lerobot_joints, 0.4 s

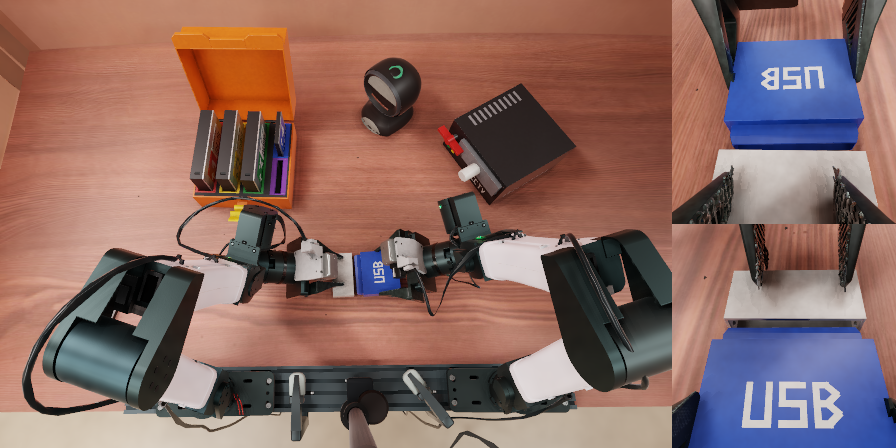R joints 17 101 30 -3 -53 -68, 210 -51 26, -6 82 -57, 100 5 -3, 82. L joints -18 99 24 15 54 58, 211 39 34, 2 -86 -50, -100 -1 -3, 50. Camera 58 28 787, 31 1 -95, -1 -100 -2
{"right_j1.pos": 16.6, "right_j2.pos": 100.5, "right_j3.pos": 30.4, "right_j4.pos": -3.5, "right_j5.pos": -53.4, "right_j6.pos": -67.9, "right_grip.pos": 90, "left_j1.pos": -17.9, "left_j2.pos": 99.3, "left_j3.pos": 23.6, "left_j4.pos": 14.5, "left_j5.pos": 54.3, "left_j6.pos": 57.8, "left_grip.pos": 55}

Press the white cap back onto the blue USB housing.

{"right_j1.pos": 16.6, "right_j2.pos": 100.5, "right_j3.pos": 30.0, "right_j4.pos": -2.5, "right_j5.pos": -53.4, "right_j6.pos": -67.7, "right_grip.pos": 45, "left_j1.pos": -18.6, "left_j2.pos": 101.1, "left_j3.pos": 23.7, "left_j4.pos": 14.2, "left_j5.pos": 52.1, "left_j6.pos": 56.6, "left_grip.pos": 54}
